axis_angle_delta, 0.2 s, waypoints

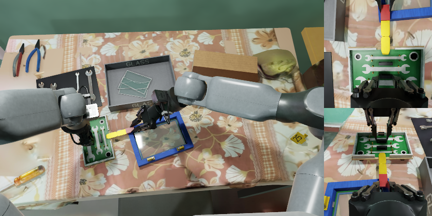R 423 127 39, -16 65 -74, 97 24 0, 20. L 386 275 41, 1 0 -100, -97 -24 -1, 32. Camera 117 26 916, 41 -1 -91, -4 -100 0

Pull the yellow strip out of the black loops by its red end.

right position: 0.1 -0.7 0.0; rotation: -0.23 -0.50 -0.83 0.1; gripper: 0.0
left rotation: -0.32 0.78 0.54 0.1; gripper: 0.0
